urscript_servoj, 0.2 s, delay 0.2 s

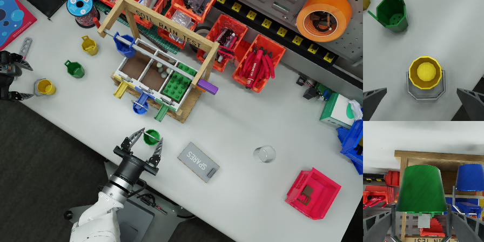R joints 39 -110 -56 -112 -16 59 53, 528 25 117, 96 -2 -27, 1 100 -4, 63. L joints -24 -26 28 -56 -29 18 -79, 496 476 94, 20 -19 -96, -86 -51 -8, 80. Camera 488 -102 921, 16 8 -98, 47 -88 0
servoj([0.6851, -1.9155, -0.9833, -1.9480, -0.2744, 1.0314, 0.9232]) # right
rq_move(58) # right
servoj([-0.4165, -0.4526, 0.4824, -0.9687, -0.5091, 0.3085, -1.3824]) # left
rq_move(3) # left

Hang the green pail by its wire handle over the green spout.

servoj([0.3969, -1.8111, -0.9306, -1.8402, -0.9957, 1.0331, 1.4960]) # right
rq_move(93) # right
servoj([-0.3533, -0.5117, 0.4711, -0.7860, -0.5853, 0.2628, -1.4556]) # left
rq_move(0) # left
